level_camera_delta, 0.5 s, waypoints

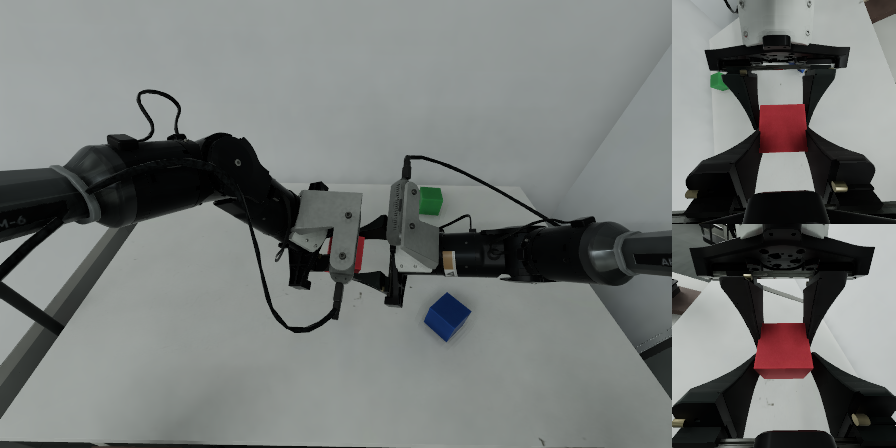R 33 353 296, -86 40 31, 15 -38 91, 63. L 4 336 290, 52 81 26, -14 38 -91, 48. Camera 506, 1 70 72, 100 -1 0

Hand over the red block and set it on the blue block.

R499500499500500500442 L499499502500499500457
